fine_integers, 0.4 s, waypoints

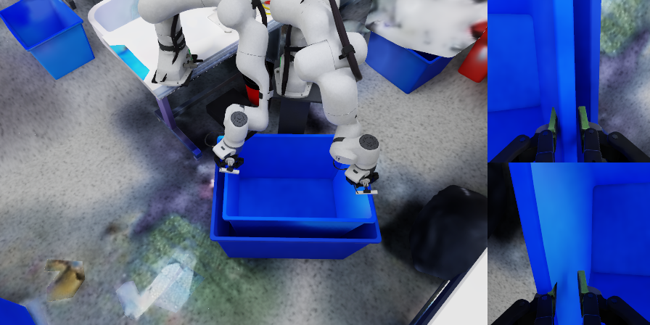R -410 -631 494, 2 -19 -98, -12 98 -19, 22. L -416 -18 499, -13 19 -97, -12 97 21, 23. Camera -1141 -247 1802, 51 10 -86, 15 -99 -3
-40953,-63110,49394,-1855,31161,-2948,2236,-41625,-1822,49909,2081,-29983,-3021,2258

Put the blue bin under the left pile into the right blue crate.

-41688,-63320,42606,-1975,31265,-3076,38,-42834,-1946,42863,2136,-29642,-2948,0
